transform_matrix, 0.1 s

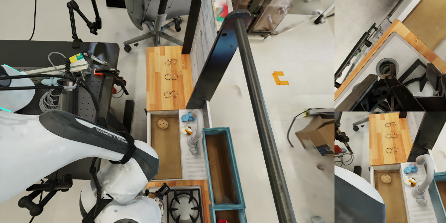R 560 -321 207, 8 3 -100, 67 74 8, 50. Camera 592 -215 849, -3 33 -94, 100 8 0
matrix: -0.743 0.665 0.076 0.560 0.669 0.743 0.034 -0.321 -0.034 0.076 -0.997 0.207; gripper: 0.050

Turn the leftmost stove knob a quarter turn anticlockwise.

matrix: -0.706 0.708 -0.006 0.566 0.708 0.706 -0.004 -0.365 0.001 -0.007 -1.000 0.181
